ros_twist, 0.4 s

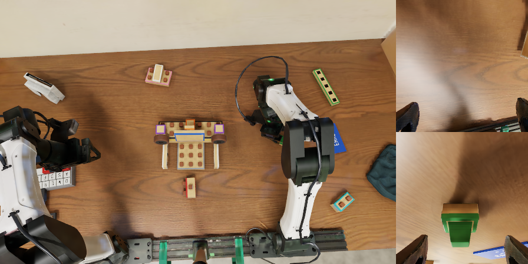R 356 -296 42, -23 -41 -88, 85 -52 2, 61. L 259 320 181, 11 -30 -95, 11 -94 31, 81. Camera 48 -5 911, 35 0 -94, -4 -100 -1

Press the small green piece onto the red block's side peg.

right_twist: {linear: {x: -0.003, y: -0.008, z: -0.028}, angular: {x: 0.00, y: 0.00, z: -0.01}}
right_gripper: {position: 0.061}
left_twist: {linear: {x: 0.000, y: 0.000, z: 0.000}, angular: {x: 0.00, y: 0.00, z: 0.00}}
left_gripper: {position: 0.081}
